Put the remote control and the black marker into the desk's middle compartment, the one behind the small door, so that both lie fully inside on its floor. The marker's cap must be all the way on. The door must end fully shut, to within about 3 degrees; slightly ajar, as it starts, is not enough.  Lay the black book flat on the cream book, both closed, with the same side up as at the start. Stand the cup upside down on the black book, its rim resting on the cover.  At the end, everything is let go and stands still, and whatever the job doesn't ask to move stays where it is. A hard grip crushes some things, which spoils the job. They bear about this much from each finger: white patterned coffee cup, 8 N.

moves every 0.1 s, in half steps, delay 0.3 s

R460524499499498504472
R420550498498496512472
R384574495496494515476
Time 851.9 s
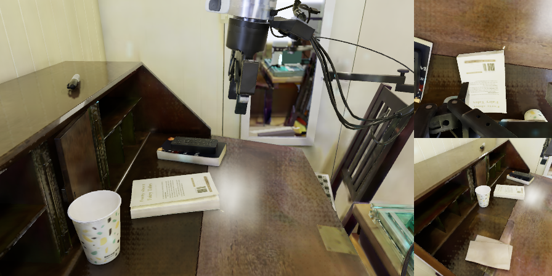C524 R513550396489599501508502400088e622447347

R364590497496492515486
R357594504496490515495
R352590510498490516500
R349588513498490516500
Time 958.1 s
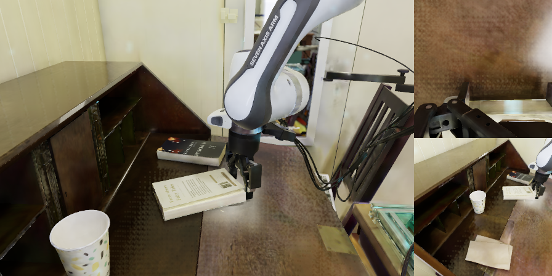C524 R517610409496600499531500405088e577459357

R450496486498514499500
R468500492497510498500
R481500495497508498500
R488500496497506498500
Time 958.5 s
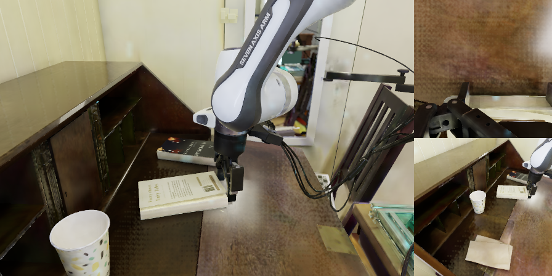C524 R508608406494600500524502403088e575460355

R491500495497506498500
R491498495497506498500
R491498495497506498500
R491498495
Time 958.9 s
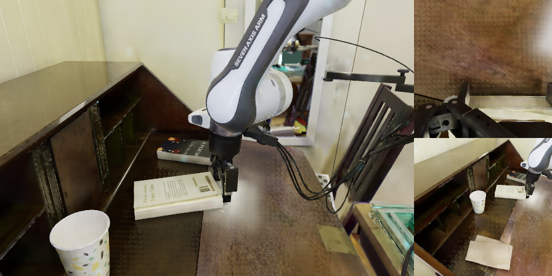C524 R507608406494600500523501403088e574461355

R494498498
hold
hold
hold
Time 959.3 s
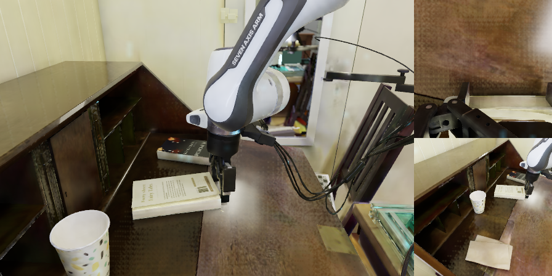C524 R506608405495600499521500402088e574461355

hold
hold
R509498502
R516496502
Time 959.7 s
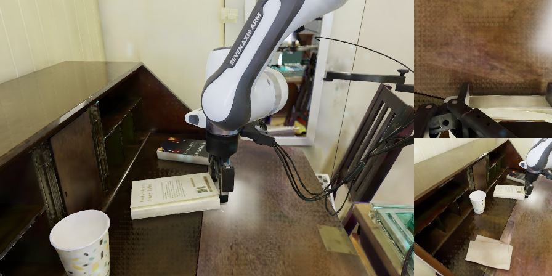C524 R506608405495600499520500402088e574461355

R516452502
R514408501
R496388528500518503500
R480382551501536506500
R465414582502556507500
R459452603503566505500
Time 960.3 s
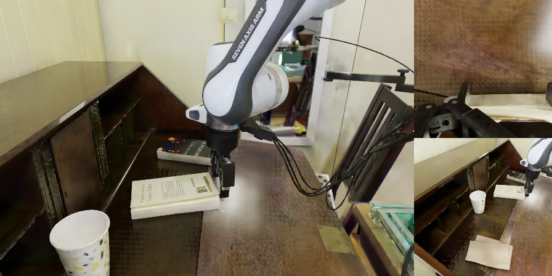C524 R505602407496600500518501402088e576460354

R452484615505572504500
R446504623505576504500
R438516630505578504500
R436520633505578504500
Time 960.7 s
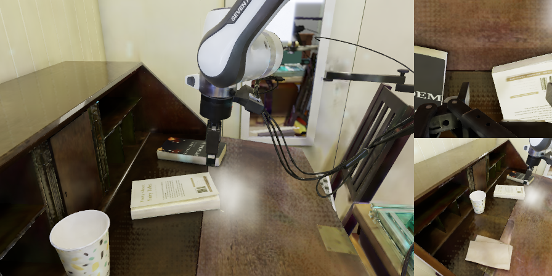C524 R499589420490599503486502401088e578459355

R433520636505580504500
R434518639505580504500
R434516639505580504500
R434516639505578504500
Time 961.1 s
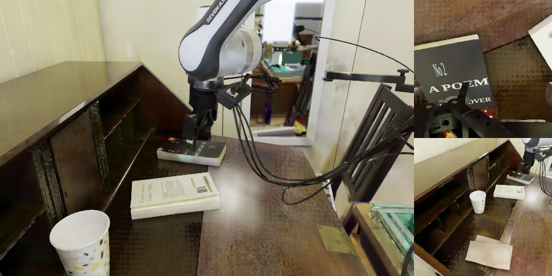C524 R490589438489599509448502415088e568466358

R439516632503574502500
R442518625503568502500
R452518610503558502500
R459518597503550502500
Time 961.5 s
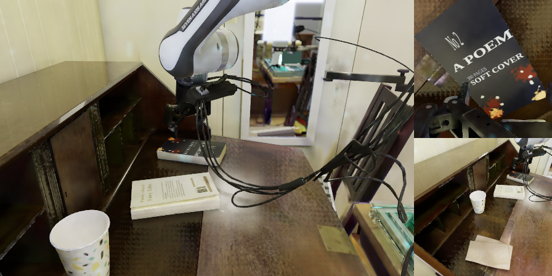C524 R481589456491598515418501442088e558477363

R472518577502538501500
R480516564502528501500
R491512547500518500500
R500510533500510500500
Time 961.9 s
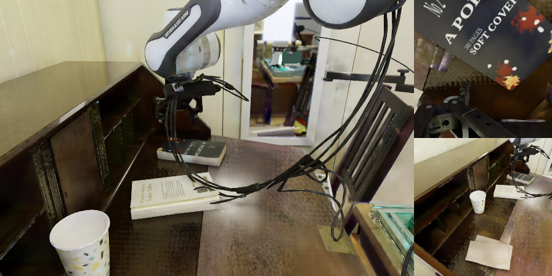C524 R474589468493598519406500466088e552489368

R506508525500506500500
R509508520
R512508520
R514508518
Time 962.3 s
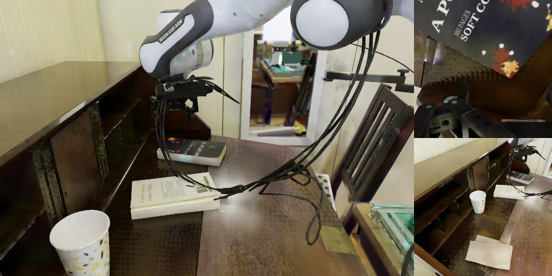C524 R471590471494598520404500472088e550494371

R512508517
R507506511
R500504503
R495502496
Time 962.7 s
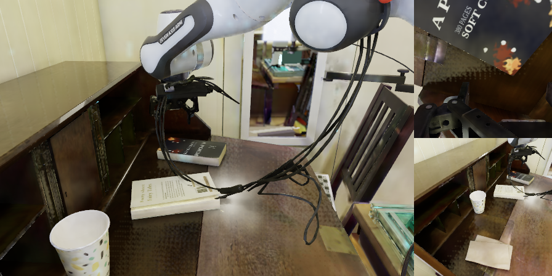C524 R472590473495598520404500473088e550494371

R495500493
R497500495
hold
hold
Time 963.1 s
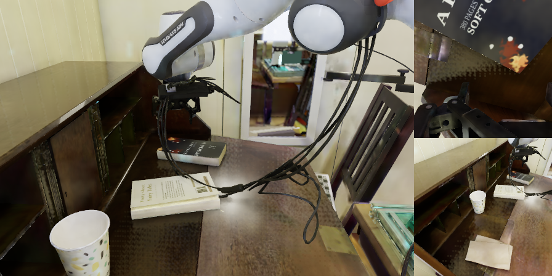C524 R473591474495598520404500473088e550495372

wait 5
R500530497
R500564497
R500584500
R502592507
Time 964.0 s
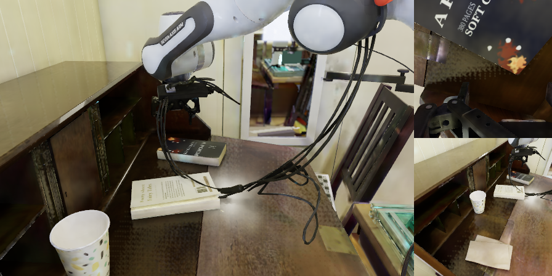C524 R472592474495598520404500473088e550496373

R511570496
R521540483503500500500
R539516464500502500500
R554502448497504500500
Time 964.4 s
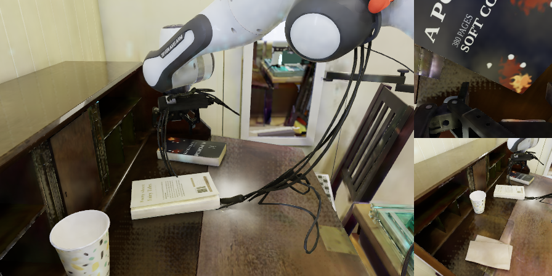C524 R473603472495598518404500473088e549498373

R575494432496506502500
R594492416494508501500
R612496413491508505500
R624498414490508510500
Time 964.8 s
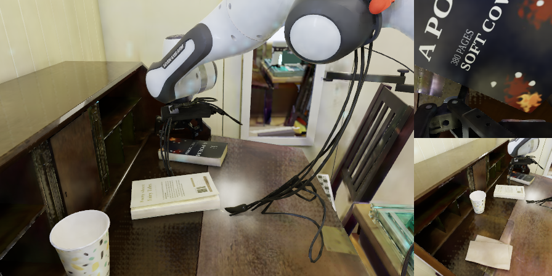C524 R476606469495598518403500475088e549496371

R633502422489508514500
R638504426489508517500
R638506426488508516500
R638508426487506513500
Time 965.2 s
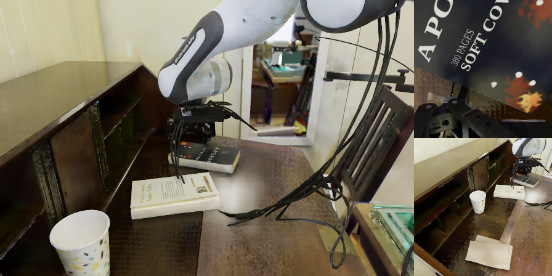C524 R488606461492599514402495481088e553486367

R634506427487506507500
R630504429489506504500
R626502431490504503500
R623504432490502503500
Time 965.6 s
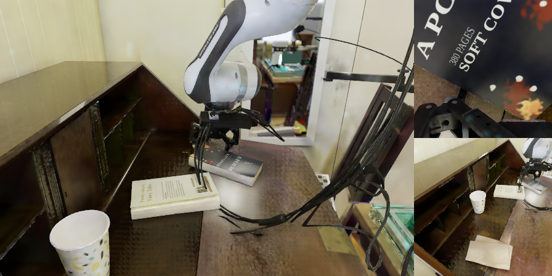C524 R505609453487599508402488487088e561476367

R623504429493498502500
R623504429494496501500
R623504429499494502500
R623504429500492503500
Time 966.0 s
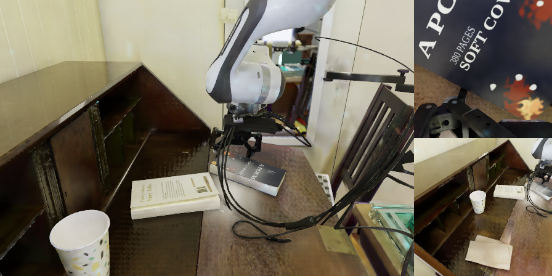C524 R520611445487599502401487490088e567469366

R623502429503492502500
R626502428503492502500
R612500436503492502500
R597498445503494502500
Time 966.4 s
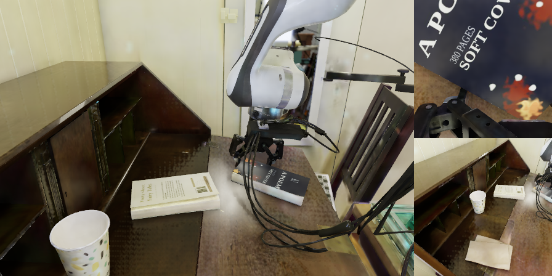C524 R535613438487599500402487488088e574464366

R582496455503494502500
R571494462
R567494464
R567496467503496500500
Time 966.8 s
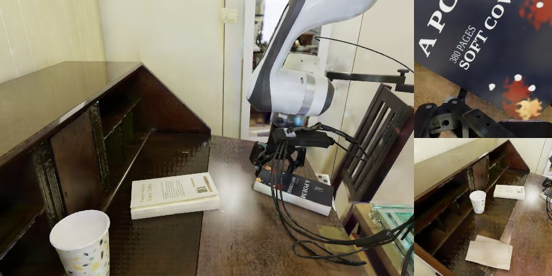C524 R547615431486599499402486485088e579461366

R563496468
R558496472
R546496478
R538494481
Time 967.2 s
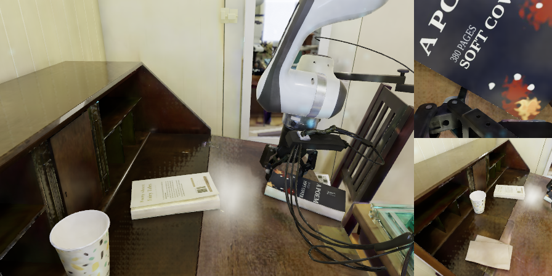C524 R552615427486599498402486484088e582459366

R531494486
R530494488
R529494490
R529494490
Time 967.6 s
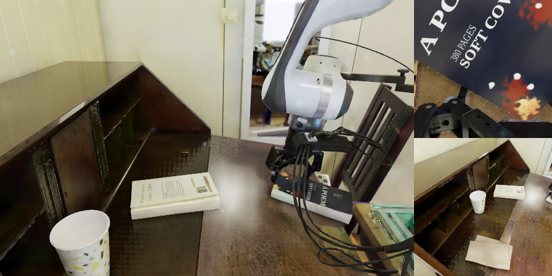C524 R555615426486599498402486483088e584458365

R526494490
R519494492
R510496497
hold
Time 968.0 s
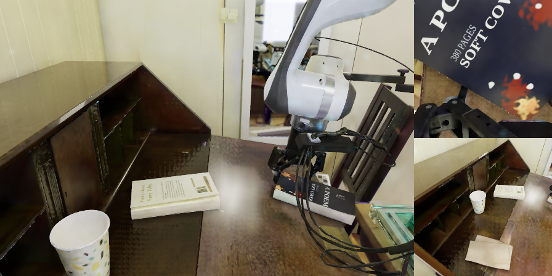C524 R557615425486599500402486483088e585458365

R498498503
R496500505
R498502503
R498502503
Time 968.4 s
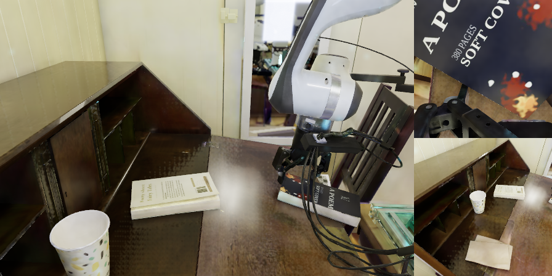C524 R559615424486599500403486483088e586457364

R498502503
R498502503
R498502503
R498502503
R498502503
R494500511
R492498517
R492478517500496500500
R493460515499490502500
R500442503494478508500
R505426491489466517500
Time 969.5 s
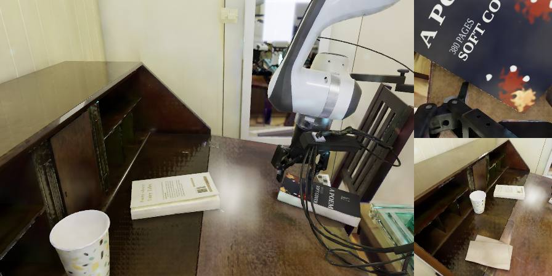C524 R558613427485599501403486482088e588456364

R525438479485460522482
R545456472486454524482
R566478465486452524486
R575494463486450524500
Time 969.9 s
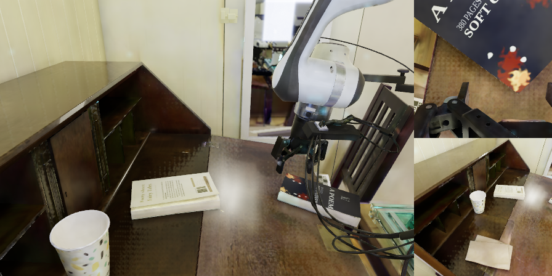C524 R558606429482598497407482470085e593454363

R574504462486450524500
R571506465486450524500
R569508465486452524500
R569510471486452524500
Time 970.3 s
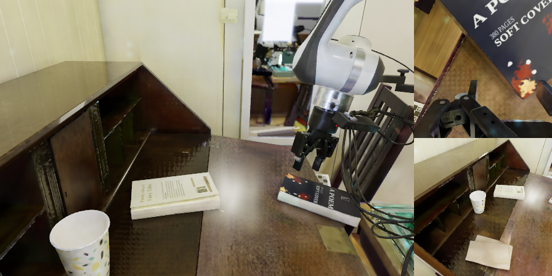C524 R568604426473595485419469450071e601452364

R565516475483456525500
R562520483479458524500
R554524489471462523500
R549528493466466524500
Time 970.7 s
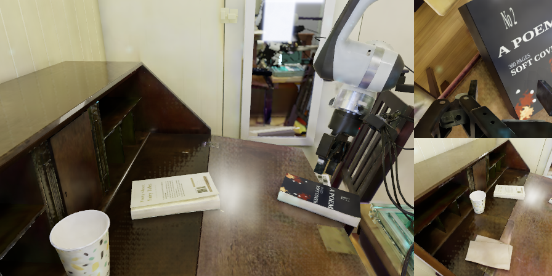C524 R578604421464589472439455435071e603453367

R538532497461470523500
R531536499457476522500
R524538499454478522500
R518540499451480523500
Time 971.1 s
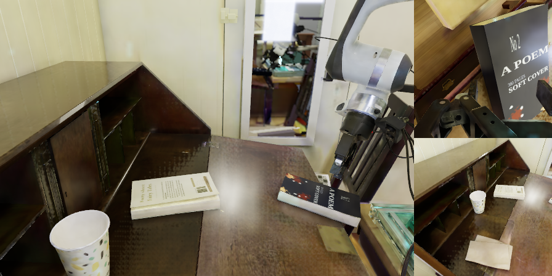C524 R584605419456578456458439433071e599458377

R517540498450480524500
R517540498447482525500
R517538498447482525500
R521536496447480525500
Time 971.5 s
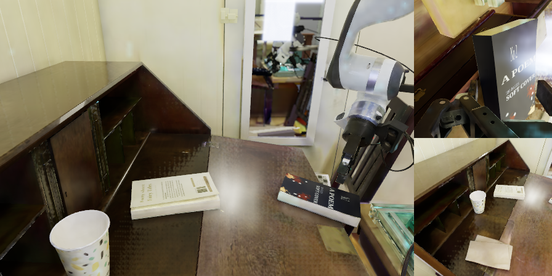C524 R586607418451561438473422444071e594470392

R524534496447478525500
R524532496448478527500
R524532496448478527500
R525530497448478527500
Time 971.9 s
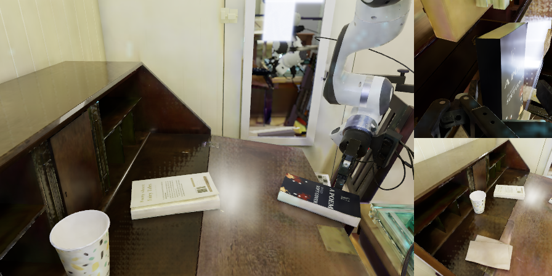C524 R586610418448539424489409461071e595487406

R527530498448478527500
R527530498448478527500
R523526500461482520500
R522524502474486510500
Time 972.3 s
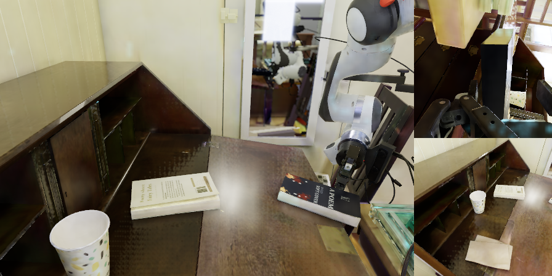C524 R587612417450513414505402482071e599505416

R520516501485490503500
R517504501489490501500
R514498498492492501500
R512498497493492499500
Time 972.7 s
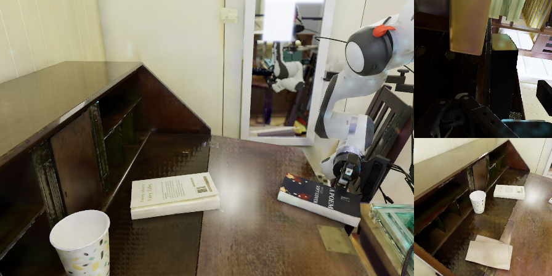C524 R589615417454497412514401496071e603518420

R511504496493494499500
R507506495494498498500
R504506495
R500504497
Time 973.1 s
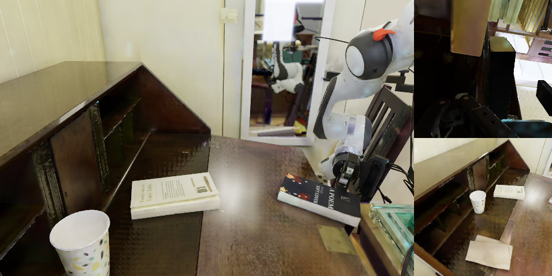C524 R590614418457496410515401498071e604521421

hold
R497496500
R496496502
R497496500
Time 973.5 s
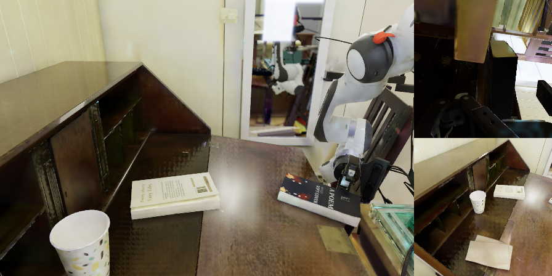C524 R591615417457494410514401500071e605522421

R497496500
R498496499
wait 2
R498496499
R489496481
R481494462
R474494446
R468496434
R472500445
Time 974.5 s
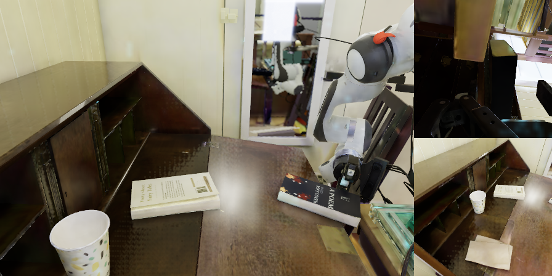C524 R590615417457493410514401501071e604522421

R479500458
R489502476507502501460
R496504486507504501460
R497504490507504501460
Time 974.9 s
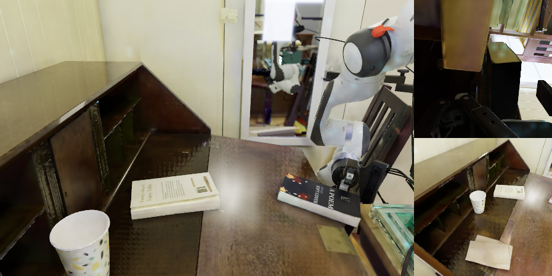C524 R586614409458492410513401503071e601518420

R498506493506504502460
R498508493506504502460
R497504495504504501462
R497500498504502501470
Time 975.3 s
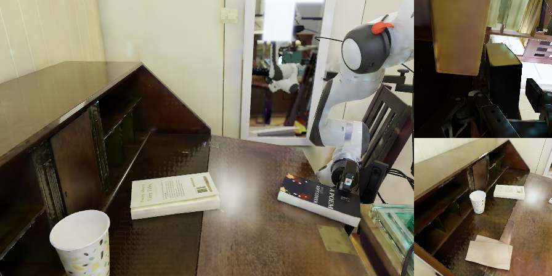C524 R586614408458493410513401502038e600517419

R497500500503502500470
R497500500502502501470
hold
hold
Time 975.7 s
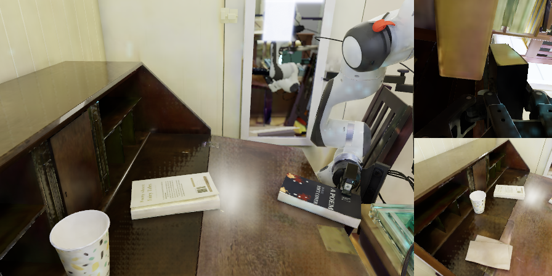C524 R586614408457494410513401500030e600516419

hold
hold
R502462497
R505422491
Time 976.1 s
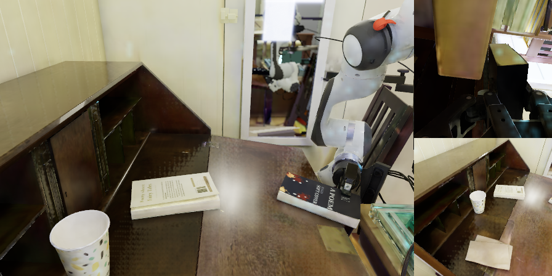C524 R586614407456494410514401500030e600513419

R505422491
R505432494
R506452492
R507472491
R510482490496496499490
R510488490496494499490
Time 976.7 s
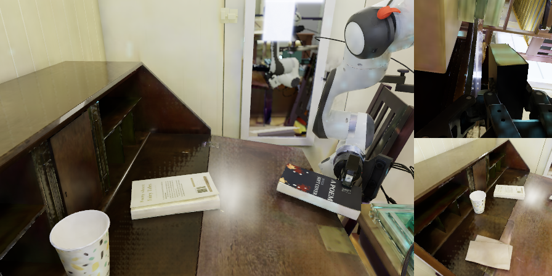C524 R585606408455496411514401497030e600508418

R511488493496494499490
R510488497
R504490501
R503492502
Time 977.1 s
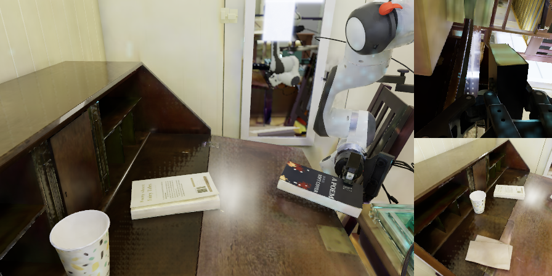C524 R585606406456495410514401499030e599506417

R502494504
R502498504
hold
hold
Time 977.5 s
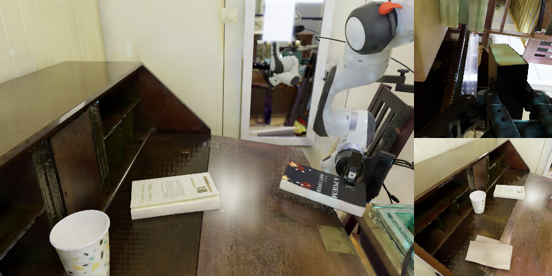C524 R586604406457494410514401500030e599506417

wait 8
R486460486504496498490
R473420473509492495490
R447408473513488493490
R425406476517486491490
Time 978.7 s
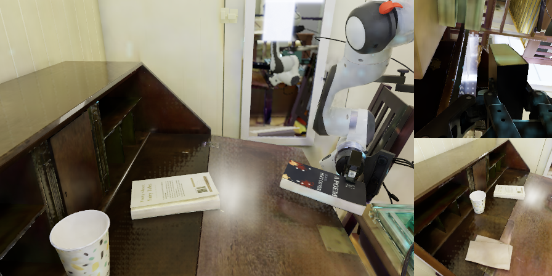C524 R586604406457494410514401500030e598504416

R409418479519486489490
R432448479516490490490
R428470484516494490490
R423484490515496491490
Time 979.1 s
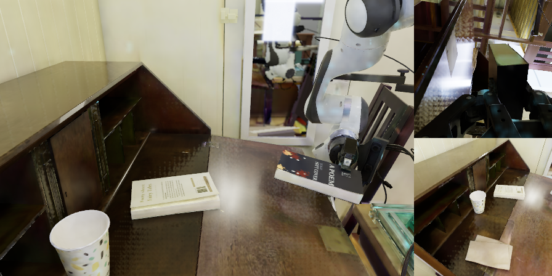C524 R578592405465499406513401497030e594495411

R410488498516496490490
R422492499513498493490
R415490504516498492490
R409488509516496492490
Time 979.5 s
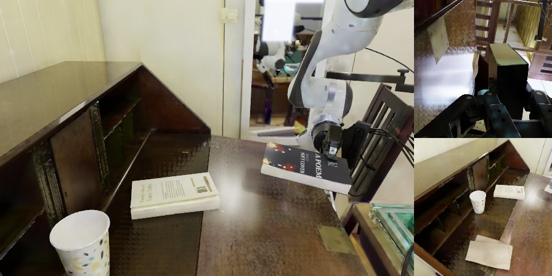C524 R569587405471505404510401492030e589488405

R398486513517496491490
R414488511515498494490
R412488512515496494490
R408488514516496492490
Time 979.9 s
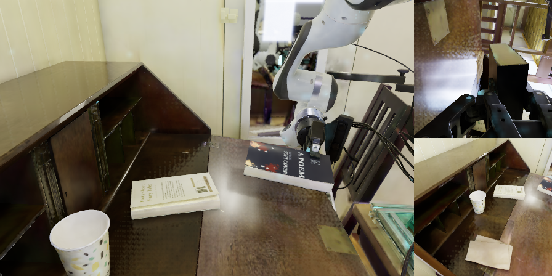C524 R558585405477511403508401487030e586485402

R398486516516496492490
R413490513515498494490
R410488513515498494490
R405488514515496494490
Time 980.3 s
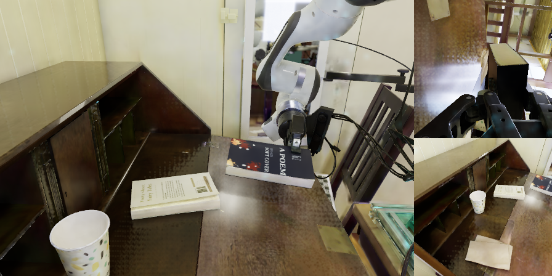C524 R547583407482517403506402482030e582484399

R395486516516496492490
R412490515512498494490
R408492514515498494490
R404496515513498493490
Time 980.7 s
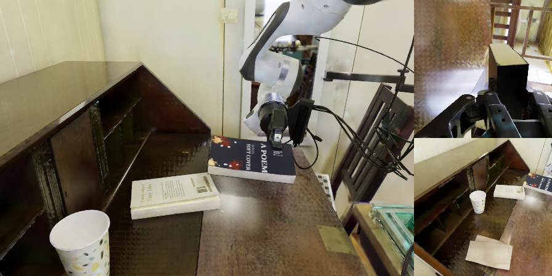C524 R536580408488523403505403476030e579484397

R391496518515496494490
R408500516511498496490
R403506510511496496490
R398510506509496495490
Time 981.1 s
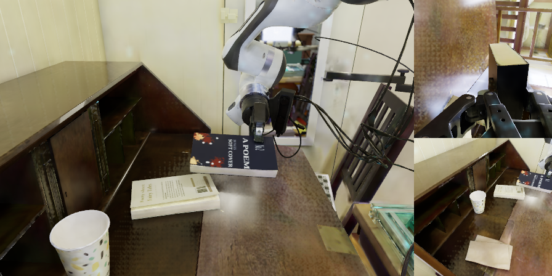C524 R526576409494529405503405470030e576485395

R395512504511496493490
R387518495511494493490
R384524485512494494490
R402526486508496496490
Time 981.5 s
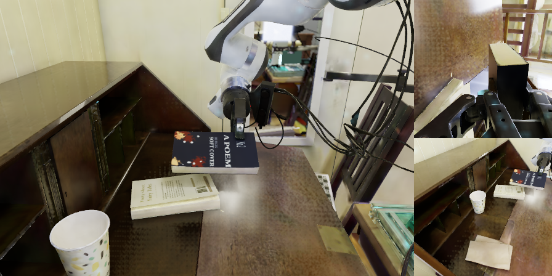C524 R515575410500535406502406465030e571488394

R410538485507498498490
R415550489505500497490
R433562498501502498490
R448572502497504498490
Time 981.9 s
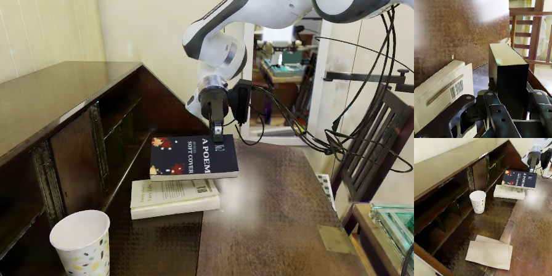C524 R503577406507540408502408461030e566494394

R461564507497506500490
R468552508497508500490
R469532506498508503515
R469514506499508504515
